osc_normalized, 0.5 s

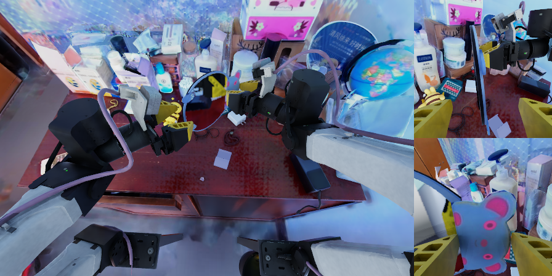R 404 -62 184, 64 74 -21, 71 -67 -22, 55. L 283 75 221, 60 -78 -17, -76 -62 21, 70. Camera 54 -3 556, 47 4 -88, 5 -100 -2

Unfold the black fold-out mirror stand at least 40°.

[0.000, 0.000, -0.001, 0.000, 0.000, 0.000, 0.71, 0.001, -0.009, -0.003, -0.006, 0.004, -0.006, -0.48]
